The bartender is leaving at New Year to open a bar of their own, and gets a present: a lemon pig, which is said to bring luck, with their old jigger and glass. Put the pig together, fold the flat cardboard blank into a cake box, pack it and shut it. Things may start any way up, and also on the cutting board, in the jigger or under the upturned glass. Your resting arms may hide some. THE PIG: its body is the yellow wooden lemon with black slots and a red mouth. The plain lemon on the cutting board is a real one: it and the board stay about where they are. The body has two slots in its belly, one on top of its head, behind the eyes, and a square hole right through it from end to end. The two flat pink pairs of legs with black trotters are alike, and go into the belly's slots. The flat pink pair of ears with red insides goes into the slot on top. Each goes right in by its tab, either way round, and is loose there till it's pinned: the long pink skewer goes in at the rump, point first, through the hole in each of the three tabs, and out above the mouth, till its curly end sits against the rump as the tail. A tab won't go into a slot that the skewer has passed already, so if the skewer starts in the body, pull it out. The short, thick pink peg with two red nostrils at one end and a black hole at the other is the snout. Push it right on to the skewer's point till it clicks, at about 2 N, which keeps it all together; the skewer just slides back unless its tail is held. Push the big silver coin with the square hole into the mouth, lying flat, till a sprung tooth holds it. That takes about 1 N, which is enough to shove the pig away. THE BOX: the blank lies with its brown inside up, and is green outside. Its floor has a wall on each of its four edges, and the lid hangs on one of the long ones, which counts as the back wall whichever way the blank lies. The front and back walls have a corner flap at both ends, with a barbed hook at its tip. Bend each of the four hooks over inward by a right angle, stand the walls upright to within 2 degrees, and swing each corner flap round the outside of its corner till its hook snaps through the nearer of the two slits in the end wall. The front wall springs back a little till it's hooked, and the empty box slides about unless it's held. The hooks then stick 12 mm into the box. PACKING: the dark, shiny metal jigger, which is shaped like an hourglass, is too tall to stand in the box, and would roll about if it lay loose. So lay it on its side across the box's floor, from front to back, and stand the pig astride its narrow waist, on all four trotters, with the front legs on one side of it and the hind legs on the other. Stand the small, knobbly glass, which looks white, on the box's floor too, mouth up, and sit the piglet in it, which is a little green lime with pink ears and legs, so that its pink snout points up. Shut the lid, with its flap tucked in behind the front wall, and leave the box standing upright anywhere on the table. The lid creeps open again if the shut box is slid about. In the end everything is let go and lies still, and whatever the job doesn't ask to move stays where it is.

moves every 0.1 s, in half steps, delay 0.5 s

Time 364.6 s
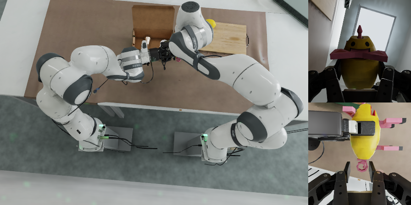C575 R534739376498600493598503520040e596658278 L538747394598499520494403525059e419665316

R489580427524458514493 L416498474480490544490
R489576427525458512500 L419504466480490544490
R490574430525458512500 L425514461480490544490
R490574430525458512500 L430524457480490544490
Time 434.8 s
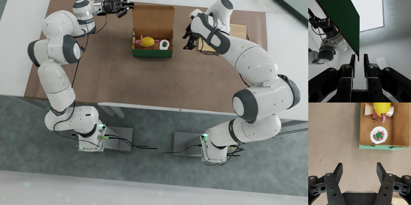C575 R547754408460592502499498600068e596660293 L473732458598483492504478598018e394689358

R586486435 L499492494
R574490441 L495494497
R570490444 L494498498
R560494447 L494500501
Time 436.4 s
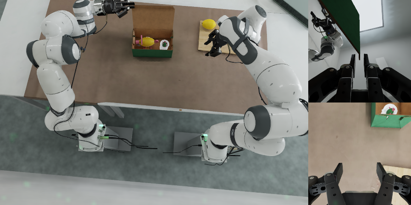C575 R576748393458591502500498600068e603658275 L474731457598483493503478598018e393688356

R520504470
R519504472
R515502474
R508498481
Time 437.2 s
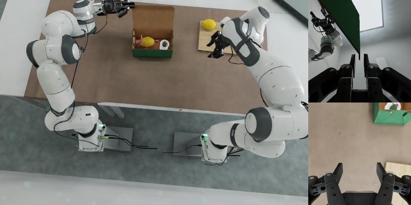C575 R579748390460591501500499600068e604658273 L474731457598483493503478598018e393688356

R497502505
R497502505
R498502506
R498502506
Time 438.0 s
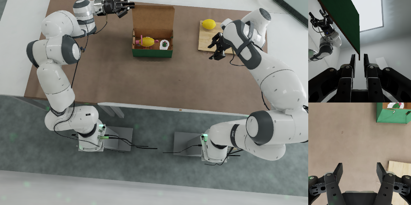C575 R580747388460592501500499600068e604658270 L473731458598483493503478598018e393688356

R500502507 L502500497499500502482
R500502507 L502500497499500502482
R500500507 L501500498499500502483
R500500507
R501498506
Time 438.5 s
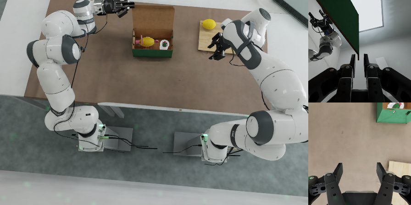C575 R580747388460592501500499600068e605658270 L473731458598483493503478597018e393688357

R501498506
hold
hold
hold
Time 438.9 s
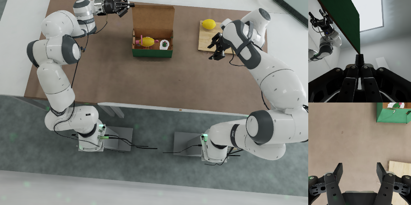C575 R580748388460592500500500600068e605658271 L474731458598483493503478597003e393688357

hold
L501500488516500501497
L500498478532500500497
L500498468547500498497
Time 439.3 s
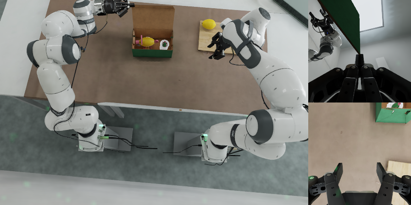C575 R580748389460592501500499600068e604658271 L474731458598483493503478597003e393688357

L498498460554502498497
L497498452557502498497
L497496444558502496497
L496496439558502496497
L493498432558502496497
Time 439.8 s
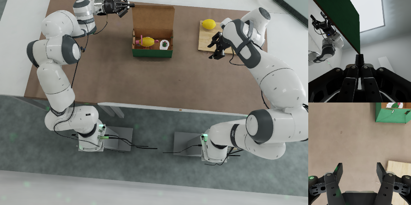C575 R580747389460592501500499600068e604658271 L474731457598484492503470595003e393688356

L492500429558502496497
L491502428557500495497
L488504429557500495497
L487508426557502495497
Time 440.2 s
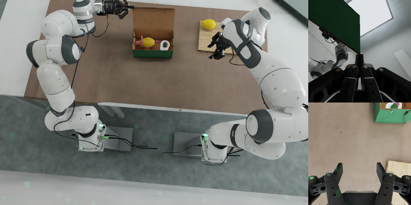C575 R580747389460592501500499600068e604658271 L474731454598486487503445583003e394687356

L486510428557502495497
L488512429556502497497
L488514429556502497497
L488518429556502497497
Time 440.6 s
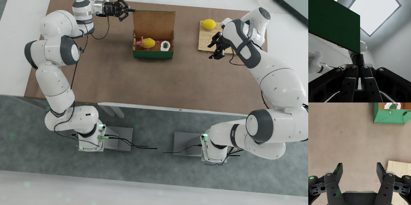C575 R580747389460592501500499600068e604658271 L475732448598490484503423564003e394684353

L487522431556502497497
L487526433556500497497
L486528435557500498497
L487532438557498498497
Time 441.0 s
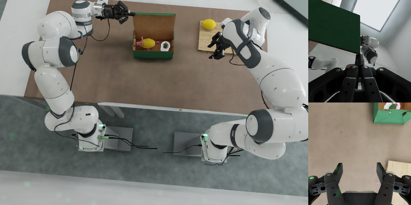C575 R580747389460592501500499600068e604658271 L474733442598494481502408539003e394681350

L487534441557498498497
L487538441557498498497
L488540443557498498497
L488542446557498498497
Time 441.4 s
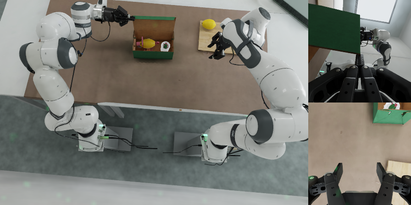C575 R580747389460592501500499600068e604658271 L474734436598498479501401512003e394678346

L487546448556498499497
L488548450558498501497
L488550453558498501497
L488552453558496501497
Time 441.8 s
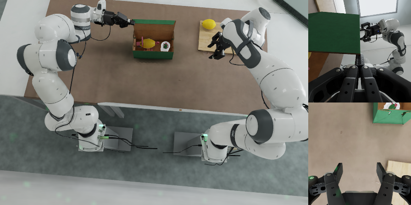C575 R580747389460592501500499600068e604658271 L474737431598502479499401483003e395675343

L489554456558496501497
L489556459557496502497
L489558463557496502497
L488560465557496502497
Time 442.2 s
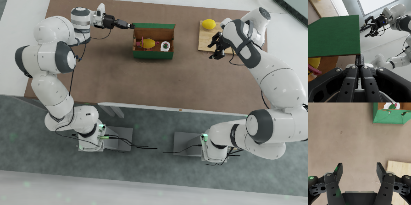C575 R580747389460592501500499600068e604658271 L474740426598506480496411455003e395672339

L488560468557494502497
L489562470557494502497
L490562476558494501497
L489562480558492501497
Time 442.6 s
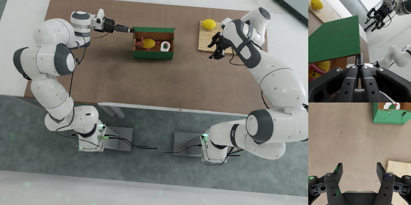C575 R580747389460592501500499600068e604658271 L474744422598510482495427432003e396670336

L490562483556490499497
L491564484556490499497
L492580480556490499497
L493594476557488498497
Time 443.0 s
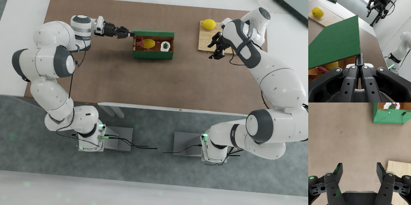C575 R580747389460592501500499600068e604658271 L473749419598514484493449414003e397669333

L494578481540488498497
L494558491523488499497
L496534499510490500497
L495522504506492499514
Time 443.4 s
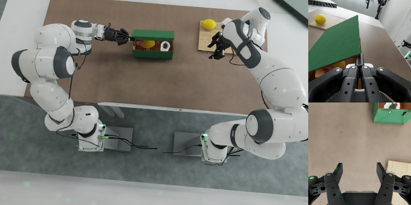C575 R580747389460592501500499600068e604658271 L473755416598516488492476403003e397668332

L495520504506492499508
L495520504504492498508
L500508500503496495500
hold
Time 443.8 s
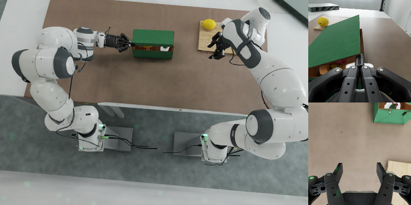C575 R580748389460592501500499600068e604658271 L473764413598518492493495400003e397668332

L503494499
L503490499
L503492499
L501492498
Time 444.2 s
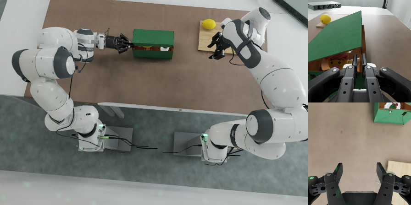C575 R580748389460592501500499600068e604658271 L472767413598519495496497400011e397668333

L501494498
L500494500
L470488501498500499500
L441482505
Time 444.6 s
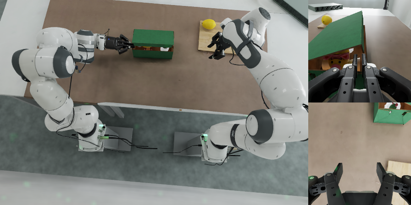C575 R580748389460592501500499600068e604658271 L472767413598518496497498400011e396669333

L433482505
L447488500
L467492495498504506500
L491452492498506521491
L503408492501506534491
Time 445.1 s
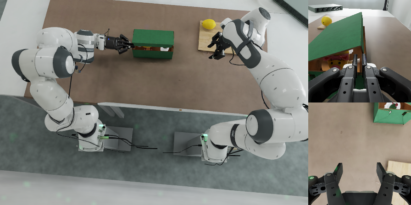C575 R580748389460592501500499600068e604658271 L471766413599517496497497400011e396669333

L513368499501506549490
L522348503503504560500
L547386513504502561500
L561434520505500557500
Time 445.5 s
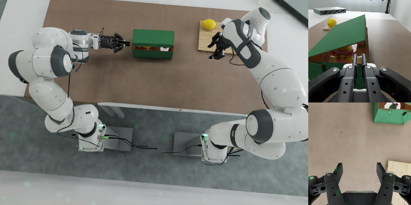C575 R580748389460592501500499600068e604658271 L464765415599515499499497400011e394668331

L561480525504500547500
L545526523501500537500
L523546523500500529499
L510554521499498523499
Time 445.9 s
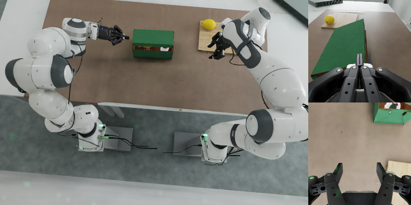C575 R580748389460592501500499600068e604658271 L466748416595532496496498400001e398663319

L505550521496498519499
L506542519498498518499
L508532517497500515499
L509526516497500515499
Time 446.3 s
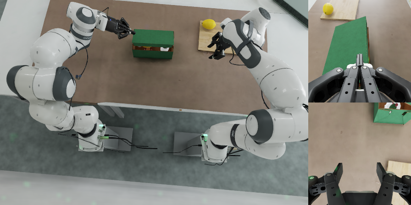C575 R580748389460592501500499600068e604658271 L475742418585552497496501400000e403661310

L508522517498498513499
L509522518498498513499
L508522517498498513499
L507518514498498513499
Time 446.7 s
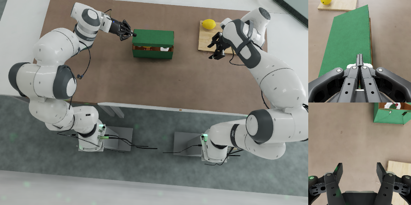C575 R580748389460592501500499600068e604658271 L475749418582558497496501400000e403661313

L506512516498498511499
L504508515499498509499
L504504515497500508499
L504504515497500508499
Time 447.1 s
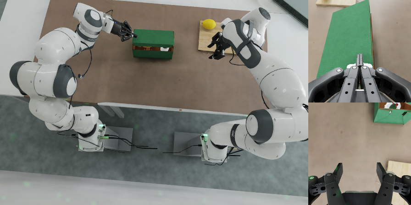C575 R580748389460592501500499600068e604658271 L476752419580560497496501400000e403661314

L504504515497500508499
L505504513
L503504509
L498502506
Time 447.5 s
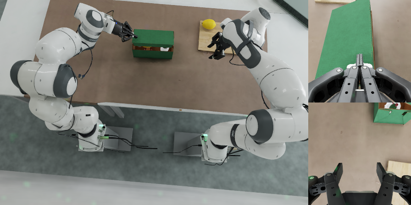C575 R580748389460592501500499600068e604658271 L476753419579562498496501400000e403662315

L496500502
L494498501
L497498498
L498498496
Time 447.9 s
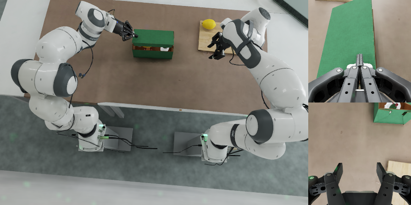C575 R580748389460592501500499600068e604658271 L477753420577564497496500400000e404662316

L501498496
L501498496
L499498494
L498498496
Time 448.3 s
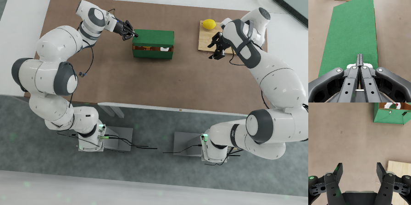C575 R580748389460592501500499600068e604658271 L477754421576564497496500400000e403662317

L498498496
L500510490
L500520486
L501532481500502500499
L503542478501504498499
L502548479
L502550482
L502550489
L502552489
L502550489
L503550492
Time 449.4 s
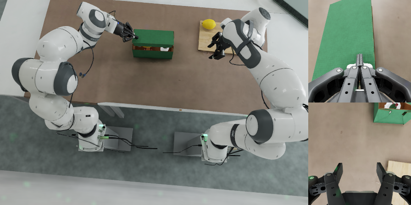C575 R580748389460592501500499600068e604658271 L477757419576565495495498400000e404662317

L502548494
L503544495
L502546497
L502546497
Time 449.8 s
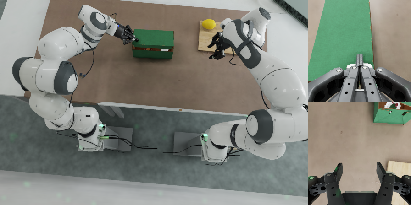C575 R580748389460592501500499600068e604658271 L477760418576565494494498400000e404663318

L502546497
L501540498
L503534499
L503530499
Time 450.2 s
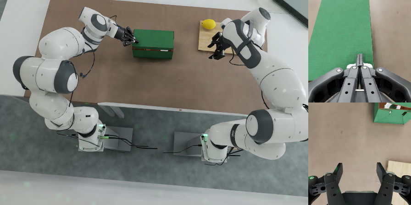C575 R580748389460592501500499600068e604658271 L477763417576565494494498400000e404663319

L503528499
L503526499
L503526499
L501522498
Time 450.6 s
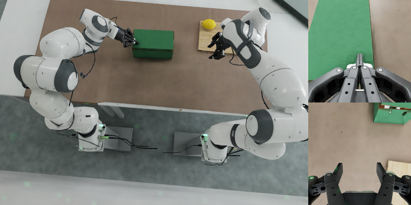C575 R580748389460592501500499600068e604658271 L477766417576565494493498400000e404663320

L501516498
L503508499
hold
hold
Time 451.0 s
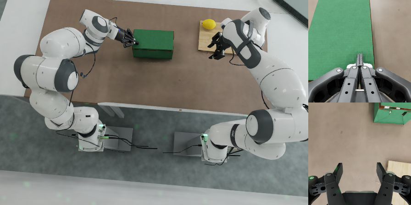C575 R580748389460592501500499600068e604658271 L477767417576564495494499400000e404663321

hold
L499462497
L498424499
L477394499
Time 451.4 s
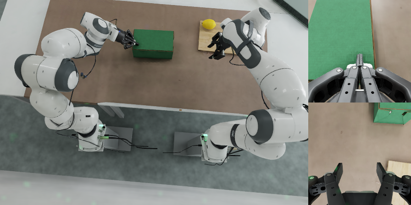C575 R580748389460592501500499600068e604658271 L477769417577564496494500400000e404664321

L455366498
L425358497498500503521
L400364494497500505521
L389374492497500505538
L390382490495500504526
L420410489495500504518
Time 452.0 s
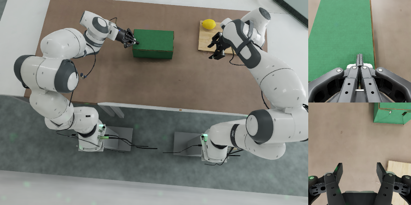C575 R580748389460592501500499600068e604658271 L477765417577563496494501400000e404663319

L450438488495500504510
L476460486494502505500
L489470485492502504500
L487472487492502504500
